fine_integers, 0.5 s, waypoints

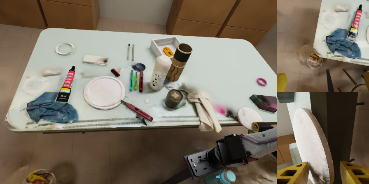R 69 -564 3, 88 -17 -44, -43 11 -90, 38. L 276 346 323, 50 2 -86, 1 -100 -1, 94. Camera -54 94 609, 54 -28 -79, -29 -95 13
6874,-56388,259,-13834,17223,-10406,3802,27648,34561,32319,-30195,-158,-8141,9440

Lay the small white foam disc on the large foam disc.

7112,-56930,1806,-13666,17077,-10744,0,27654,34560,32339,-30190,-156,-8152,9440
